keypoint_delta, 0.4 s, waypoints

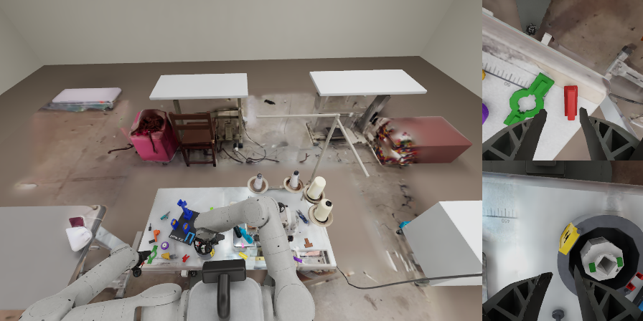R -181 1123 373, -1 100 1, -100 -1 -5, 26. L -556 1148 302, -15 96 22, -86 -1 -52, 36. Camera 1216, -2 75 66, 100 2 0

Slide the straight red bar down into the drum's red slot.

R499500501507499500498500499 L496508497501499495491501493
